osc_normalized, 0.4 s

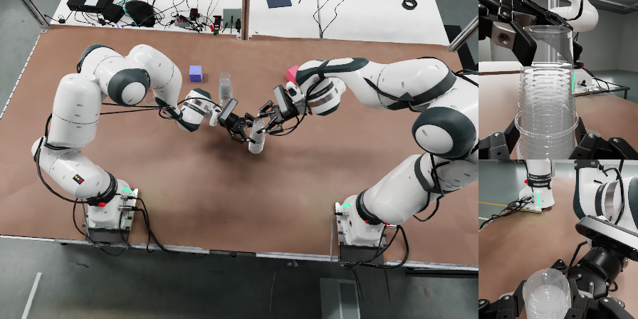R 279 -68 202, -26 80 -54, 95 31 -1, 54. L 280 -77 118, -43 -90 -6, -90 43 0, 67. Camera -266 -20 1124, 39 1 -92, 7 -100 1

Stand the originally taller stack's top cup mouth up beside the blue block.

[0.000, 0.001, 0.004, 0.000, 0.000, 0.000, -0.20, 0.002, 0.000, -0.009, 0.000, 0.000, 0.000, -0.48]
